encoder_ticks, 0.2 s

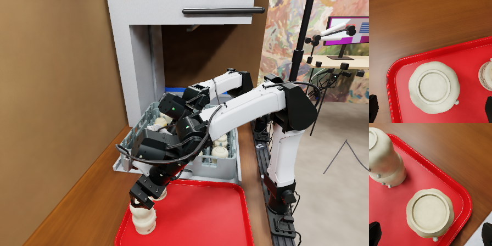R joints 49 139 134 -45 4 4, 408 223 164, 45 45 -77, 70 -71 -2, 88. L joints 26 96 76 -38 17 30, 406 380 170, 58 -7 -81, -16 -99 -3, 94. Camera 207 764 624, 17 -85 -49, -98 -19 -2
2609,3624,3571,1536,2094,2088,88,2340,3143,2913,1613,2242,2395,94

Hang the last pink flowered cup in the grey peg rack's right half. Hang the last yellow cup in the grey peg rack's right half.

2615,3632,3572,1539,2110,2098,89,2344,3146,2910,1607,2247,2400,94
